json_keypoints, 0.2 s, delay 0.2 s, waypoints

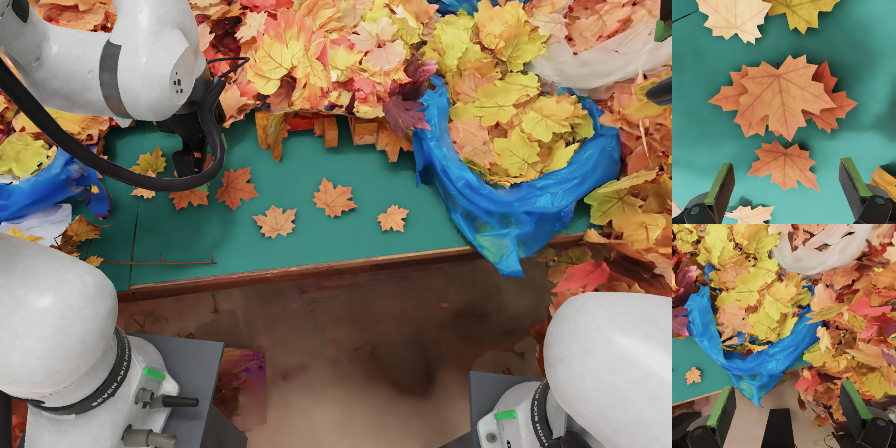R 347 -358 401, 49 -1 -87, 2 -100 2, 86. L 370 247 51, -3 -4 -100, 100 -9 -2, 86. Camera -119 -9 703, 52 3 -85, 11 -99 3
{"right": {"points": [288.4, -356.6, 505.8, 345.7, -304.9, 399.8, 347.7, -410.4, 402.0]}, "left": {"points": [373.6, 251.9, 170.4, 422.7, 242.0, 49.3, 317.6, 251.8, 51.9]}}

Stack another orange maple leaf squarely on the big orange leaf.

{"left": {"points": [365.8, 337.9, 165.9, 423.9, 324.8, 49.1, 318.6, 317.6, 45.3]}}
